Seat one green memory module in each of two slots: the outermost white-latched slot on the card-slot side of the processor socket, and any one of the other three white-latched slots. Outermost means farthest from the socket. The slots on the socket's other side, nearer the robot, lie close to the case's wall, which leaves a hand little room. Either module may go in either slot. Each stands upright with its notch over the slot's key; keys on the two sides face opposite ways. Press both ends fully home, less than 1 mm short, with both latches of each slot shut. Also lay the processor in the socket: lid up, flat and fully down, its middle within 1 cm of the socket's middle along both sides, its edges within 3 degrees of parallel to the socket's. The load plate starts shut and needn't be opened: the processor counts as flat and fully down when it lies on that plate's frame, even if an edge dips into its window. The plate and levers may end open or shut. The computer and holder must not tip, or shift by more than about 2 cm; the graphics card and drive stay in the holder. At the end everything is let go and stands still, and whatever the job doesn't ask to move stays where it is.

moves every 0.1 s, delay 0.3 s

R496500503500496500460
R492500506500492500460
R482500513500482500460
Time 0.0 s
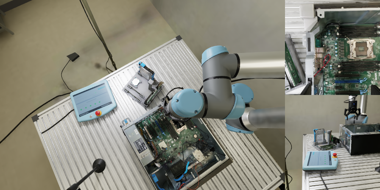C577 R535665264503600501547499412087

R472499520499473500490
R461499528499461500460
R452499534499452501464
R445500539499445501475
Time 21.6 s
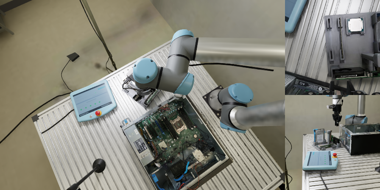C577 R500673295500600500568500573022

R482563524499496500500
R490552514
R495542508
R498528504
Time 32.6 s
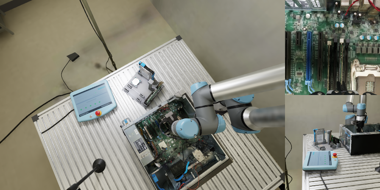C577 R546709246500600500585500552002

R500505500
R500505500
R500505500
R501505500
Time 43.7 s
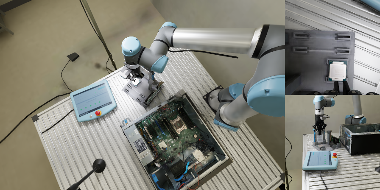C577 R490692326500600501421499562010

hold
R500504501500501499540
R499508501500501499540
R499516501500501499540
R499524501500501500540
R499534501500500500533
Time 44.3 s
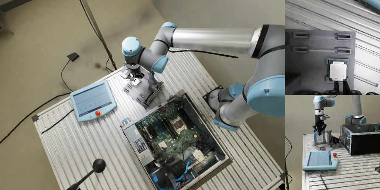C577 R490692326500600500422500562010

R500542501500500500518
R500545500500500500507
R500547500500500500507
R500543500
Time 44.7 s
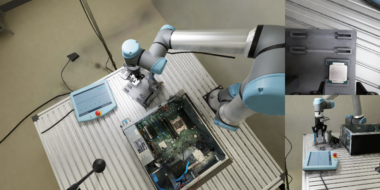C577 R490699326500600500422500563050

R500540500
R500534500
R500529500
R500523500
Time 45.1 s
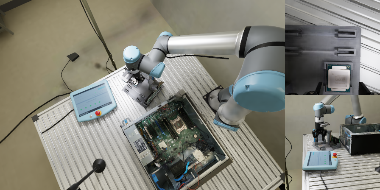C577 R490710326500600500422500563057

R500517500
R500511500
R500507500
R500504500
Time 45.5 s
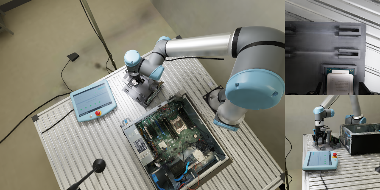C577 R490716326500600500422500563057

hold
hold
R500500500500500500460
R500500500500500500460
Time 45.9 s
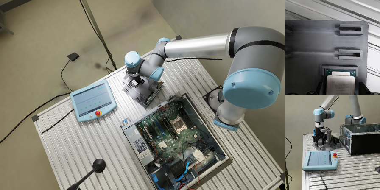C577 R490718326500600500422500563057

R500500500500500500460
hold
R500500500500500500460
R500500500500500500460
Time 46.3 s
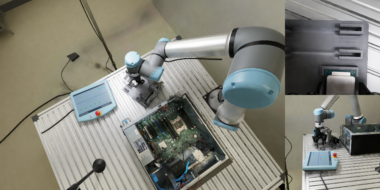C577 R490718326500600500422500563044

R500500500500500500460
hold
hold
hold
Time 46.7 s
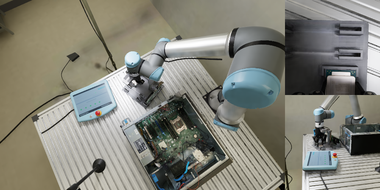C577 R490718326500600500422500563044

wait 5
R500496500
R500493500
R500485500
R500477500
R499465500
R499457500
R501447497
R503439495500501501490
R509430489500502501490
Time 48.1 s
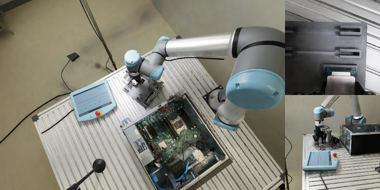C577 R491713326501600500422501563044

R514423483500503501490
R524420473500504500490
R532419464500505500490
R543427452500506500490
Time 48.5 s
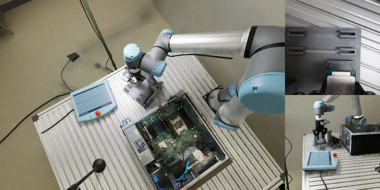C577 R492698324501600500423500563044

R551434444500507500490
R558448436500508500490
R563458431500509500490
R566470428500509500490
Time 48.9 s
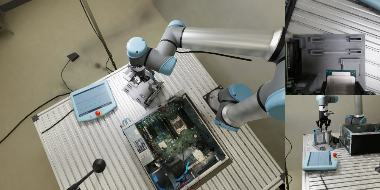C577 R500680315501600500426501567044

R569479426500509500490
R570487424500509501490
R571493424500509501490
R571496423500509501490
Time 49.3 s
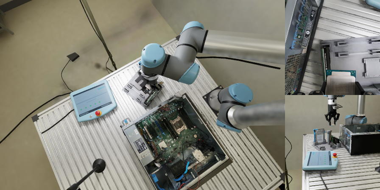C577 R515670299501600500431501572044

R571498423500509500490
R571501423500509500490
R571503424500509500490
R567520429500509500490
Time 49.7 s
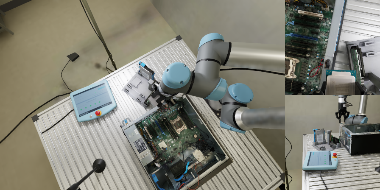C577 R531669280500600500436500577044

R563535434500509500490
R551556447500507500490
R541571458500506500490
R529578470500505500490
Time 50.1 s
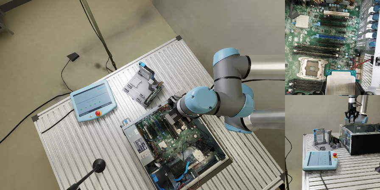C577 R548671262500600500442501582044

R521580479500504500490
R514575487
R509569492
R506559496
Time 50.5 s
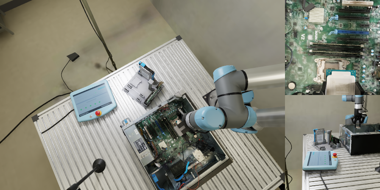C577 R557688252500600500447501585044

R503550498
R502538499
R501529499
R501519499
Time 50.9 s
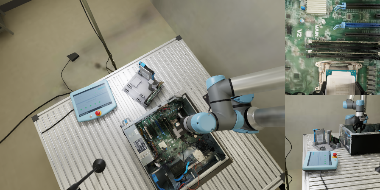C577 R559705251501600500448501585044

R501511499
R500506500
R500502500
hold
